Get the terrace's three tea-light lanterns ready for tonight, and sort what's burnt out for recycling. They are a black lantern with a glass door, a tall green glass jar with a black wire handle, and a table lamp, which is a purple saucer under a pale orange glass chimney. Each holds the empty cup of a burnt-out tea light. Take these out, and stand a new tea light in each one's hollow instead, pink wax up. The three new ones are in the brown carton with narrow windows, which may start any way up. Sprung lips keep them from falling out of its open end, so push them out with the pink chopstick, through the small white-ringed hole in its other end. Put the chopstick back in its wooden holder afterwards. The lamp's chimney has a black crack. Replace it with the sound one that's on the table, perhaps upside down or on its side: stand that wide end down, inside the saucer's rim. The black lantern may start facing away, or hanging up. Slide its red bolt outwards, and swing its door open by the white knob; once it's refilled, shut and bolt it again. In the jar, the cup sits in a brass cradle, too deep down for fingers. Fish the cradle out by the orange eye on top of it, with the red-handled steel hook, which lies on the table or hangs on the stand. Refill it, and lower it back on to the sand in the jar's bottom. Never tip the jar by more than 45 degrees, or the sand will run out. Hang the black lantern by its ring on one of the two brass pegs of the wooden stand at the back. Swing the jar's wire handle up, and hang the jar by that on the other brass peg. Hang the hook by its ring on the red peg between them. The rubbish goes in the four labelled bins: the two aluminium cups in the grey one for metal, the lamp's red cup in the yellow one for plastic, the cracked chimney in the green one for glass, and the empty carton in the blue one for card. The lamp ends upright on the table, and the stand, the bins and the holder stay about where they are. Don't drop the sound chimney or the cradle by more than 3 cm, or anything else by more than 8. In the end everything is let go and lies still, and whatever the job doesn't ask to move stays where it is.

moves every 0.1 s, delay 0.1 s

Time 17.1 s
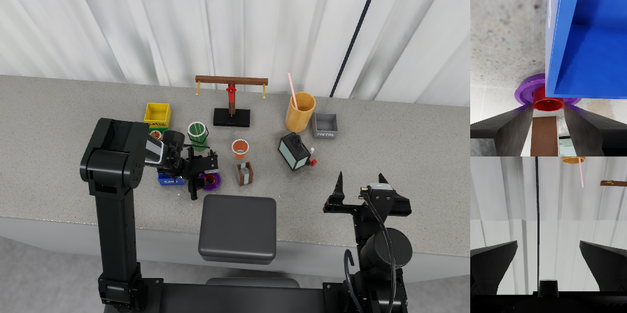C563 R569655321507507599400504507085 L479727347557582508487499599033

L500501499499500500504
hold
L499491499
L499481499
L491469502499495501500
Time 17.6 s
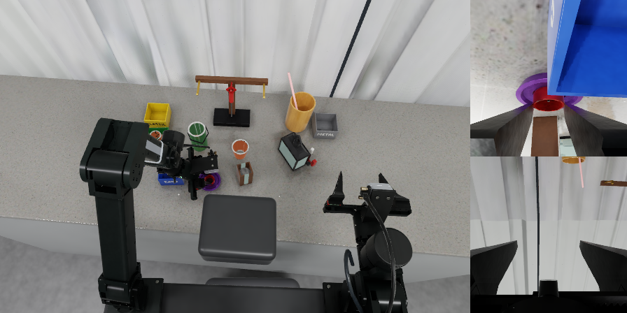C563 R569655321507507599400504507085 L479726346556582507487500599033

L482463506499490503500
L472464507497484504500
L469468506496481505500
L468475509496479504500
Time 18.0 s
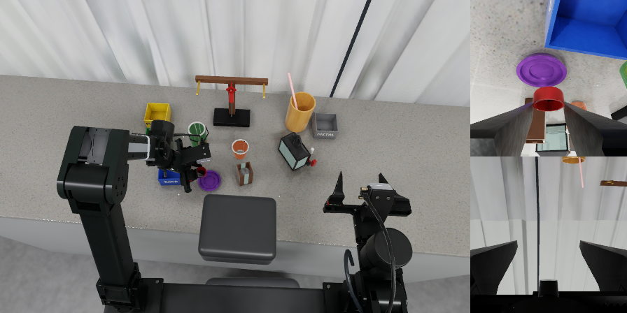C563 R569655321507507599400504507085 L472713348552585513473501596033

L469479513496479504500
L469486518496478504500
L470490523498478504500
L471494527498479503500
